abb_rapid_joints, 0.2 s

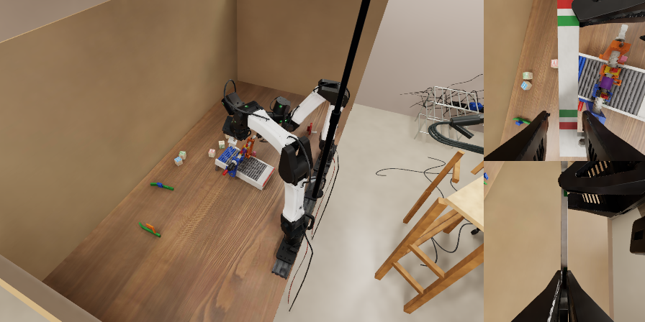R joints 14 89 32 71 -30 -104, 380 -64 282, 69 70 20, -39 12 91, 6. L joints -27 97 100 -59 7 51, 374 38 277, 44 -38 -82, -90 -25 -36, 33. Camera -65 832 1046, 31 -62 -72, -90 -44 0
T_ROB_R: MoveAbsJ [14.4,89.5,31.7,71.2,-30.3,-104.4], vmax, fine, tool0;
T_ROB_R: g_MoveTo 6.2;
T_ROB_L: MoveAbsJ [-26.9,97.0,100.0,-59.0,7.4,51.1], vmax, fine, tool0;
T_ROB_L: g_MoveTo 33.0;

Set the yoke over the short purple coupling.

T_ROB_R: g_MoveTo 0.0;
T_ROB_L: MoveAbsJ [-27.2,98.0,100.3,-59.3,7.1,50.8], vmax, fine, tool0;
T_ROB_L: g_MoveTo 34.0;
